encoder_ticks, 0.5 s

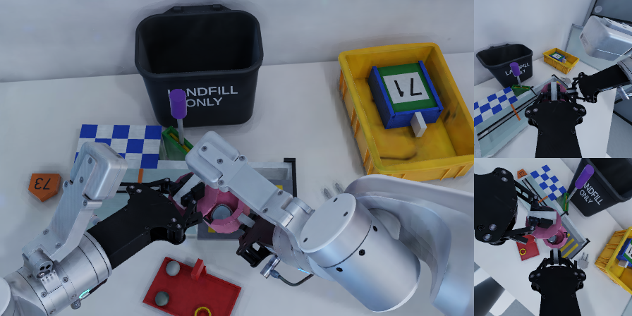R joints 88 44 -94 -111 103 51 -33, 461 -50 139, 47 29 -83, 74 -65 19, 10. L joints -82 56 104 -115 -86 -4 12, 487 24 197, 65 -71 -26, -70 -70 15, 12. Camera 203 -19 744, 51 -2 -86, -4 -100 0
3052,2544,978,780,3218,2630,1667,10,1118,2685,3226,739,1074,2001,2180,12

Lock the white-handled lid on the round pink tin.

3052,2544,978,780,3218,2630,1667,0,1152,2628,3226,759,1081,1958,2231,0
